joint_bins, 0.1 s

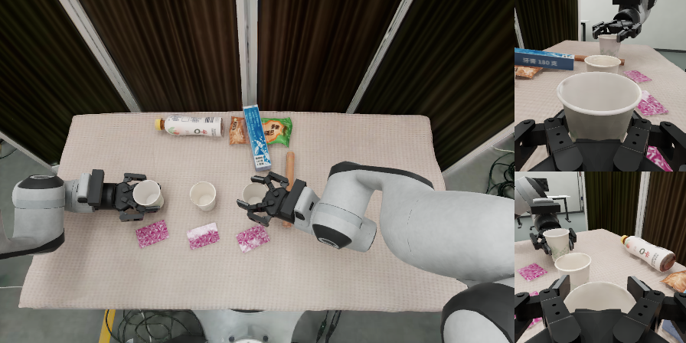R joints -23 27 35 -138 116 127 147, 493 37 118, 38 89 -25, 92 -39 -2, 68. L joints 48 41 -16 -118 -54 102 108, 476 298 64, 12 -96 -26, -99 -14 2, 55. Camera 214 4 914, 39 1 -92, 6 -100 1

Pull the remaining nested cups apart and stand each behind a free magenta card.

128 131 128 129 128 128 126 204 128 128 128 128 128 129 128 166
